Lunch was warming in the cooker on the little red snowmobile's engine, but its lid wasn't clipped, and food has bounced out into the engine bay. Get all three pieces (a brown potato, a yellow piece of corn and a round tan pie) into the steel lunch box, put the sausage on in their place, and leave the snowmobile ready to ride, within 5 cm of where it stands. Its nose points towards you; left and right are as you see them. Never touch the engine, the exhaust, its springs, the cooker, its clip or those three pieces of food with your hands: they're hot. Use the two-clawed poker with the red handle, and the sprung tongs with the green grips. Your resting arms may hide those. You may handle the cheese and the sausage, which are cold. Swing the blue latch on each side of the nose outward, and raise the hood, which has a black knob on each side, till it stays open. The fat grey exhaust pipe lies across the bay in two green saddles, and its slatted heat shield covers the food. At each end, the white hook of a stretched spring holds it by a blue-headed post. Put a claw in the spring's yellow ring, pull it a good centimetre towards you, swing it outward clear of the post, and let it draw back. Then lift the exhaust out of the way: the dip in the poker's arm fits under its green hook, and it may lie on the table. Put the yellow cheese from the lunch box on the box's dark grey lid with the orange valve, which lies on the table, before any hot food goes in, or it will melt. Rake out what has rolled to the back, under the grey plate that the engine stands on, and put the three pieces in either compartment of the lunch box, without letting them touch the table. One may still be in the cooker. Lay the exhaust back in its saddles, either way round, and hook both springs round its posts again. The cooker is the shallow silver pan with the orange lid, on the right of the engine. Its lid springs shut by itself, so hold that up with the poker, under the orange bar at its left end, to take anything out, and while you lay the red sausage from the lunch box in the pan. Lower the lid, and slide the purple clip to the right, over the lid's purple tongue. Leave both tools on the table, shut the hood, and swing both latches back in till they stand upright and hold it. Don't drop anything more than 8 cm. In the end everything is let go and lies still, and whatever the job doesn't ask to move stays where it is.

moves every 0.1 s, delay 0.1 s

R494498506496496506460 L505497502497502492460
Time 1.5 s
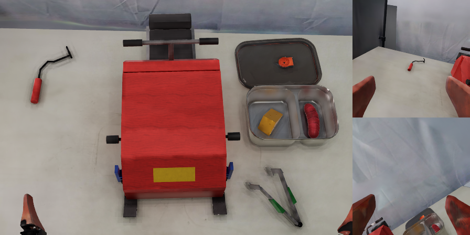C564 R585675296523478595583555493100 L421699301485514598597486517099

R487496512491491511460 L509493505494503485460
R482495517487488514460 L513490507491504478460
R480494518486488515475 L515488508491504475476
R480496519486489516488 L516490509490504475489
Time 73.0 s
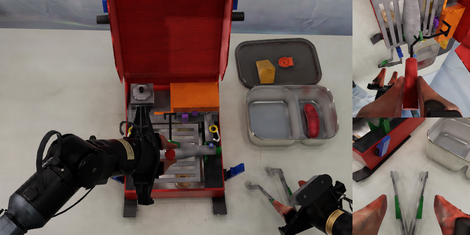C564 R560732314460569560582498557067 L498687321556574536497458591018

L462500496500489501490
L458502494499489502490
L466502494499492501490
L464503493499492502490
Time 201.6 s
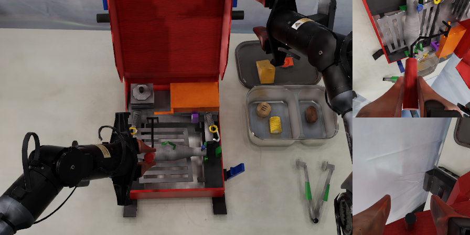C564 R543674394466554577502582443057 L489699324557574536498458591018

L498508503
L508504505
L517502506501500501490
L523503506
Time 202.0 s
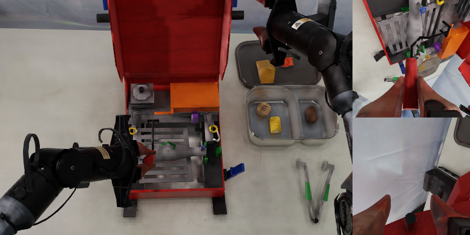C564 R543674394466554577502582443057 L490700324558573536498458591018

L524503507
L515504506
L507503505
L502496503
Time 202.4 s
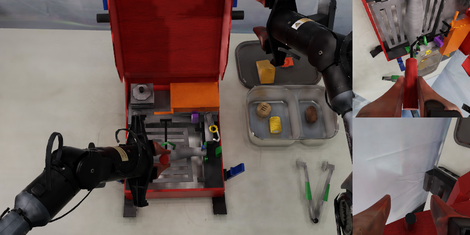C564 R543674394466554577502582443057 L496701324558573536498457590018

L501489501
L501485501
L501485499
L502486500499502502490
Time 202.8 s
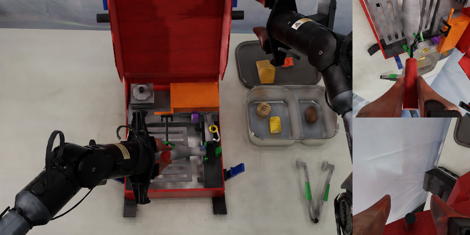C564 R543674394466554577502582443057 L497698325557573537497457590018

L503487502499502502490
L506488501499502502490
L509490500
L507496500499501503490
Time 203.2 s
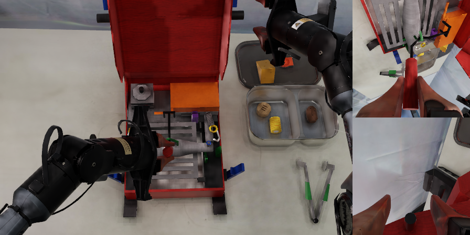C564 R543674394466554577502582443057 L498693325558573536498457590018

L504500501
L501503502
L500503502
L500501502500500501490
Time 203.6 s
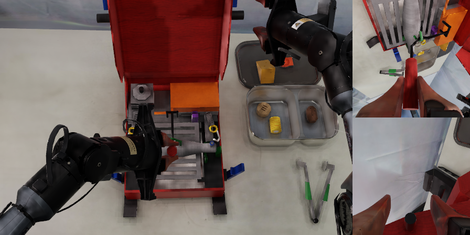C564 R543674394466554577502582443057 L500692325557574536498458591018

L500499503500500499490
L500500503
L500500503
L499500503
L499501503
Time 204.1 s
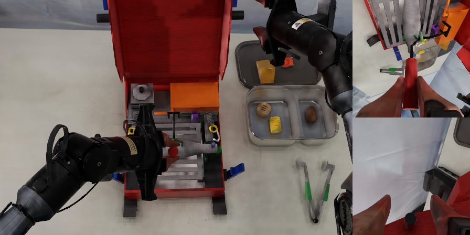C564 R543674394466554577502582443057 L500692325558573535497458591018

L498501503
L498501503
L498501503
L498500504
L499500504
L499500503
L499500503
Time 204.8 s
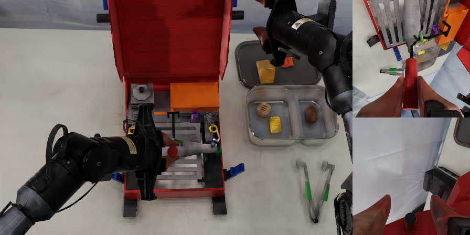C564 R543674394466554577502582443057 L500692325558573535498458591018

L499500503
L499500502
L500500502
L500500502
L500500502
L500500502
L500500502
L500500502
L499509502501501503490
L499518501501502505490
L498521503501501503490
L497521504500499502490
L499518503
L500515503
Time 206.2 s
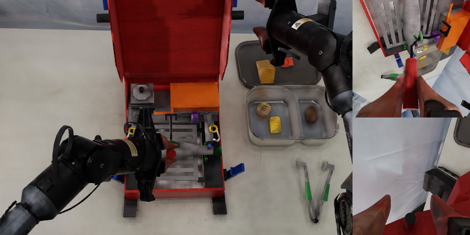C564 R543674394466554577502582443057 L499697326556575536499457590018

L501514502
L501514502
L500512501
L499509500
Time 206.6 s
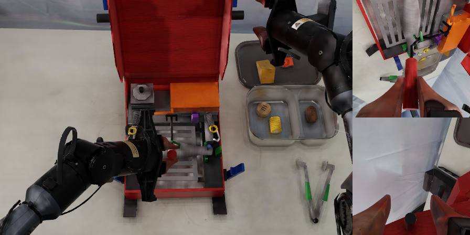C564 R543674394466554577502582443057 L500700327556574537498457590018

L499507499
L499506499
L499510499
L499514499
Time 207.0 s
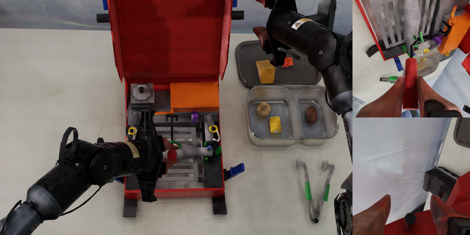C564 R543674394466554577502582443057 L500701327556574537498456590018

L501518497499501500490
L503519496
L502515496
L501510497
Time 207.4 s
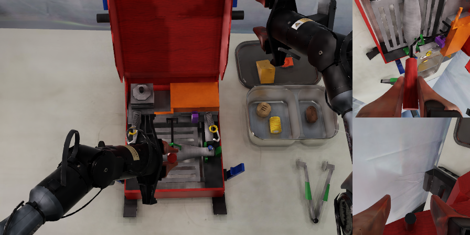C564 R543674394466554577502582443057 L500704326557574537498456590018

L491505496
L481503496
L476502495
L475501493
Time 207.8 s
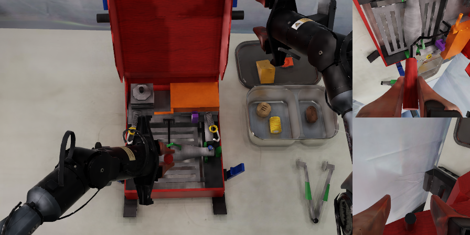C564 R543674394466554577502582443057 L497706327556574537498456590018

L484502492497502501490
L492502492497502501490
L497491495498501500490
L498480497500500500490
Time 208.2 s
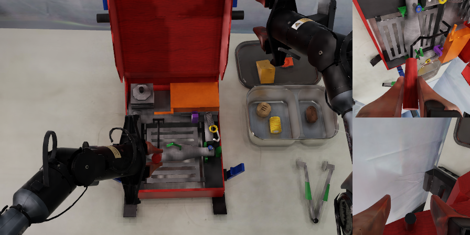C564 R543674394466554577502582443057 L492705327556574537499457590018

L498473498
L497473497
L497483496
L497492495
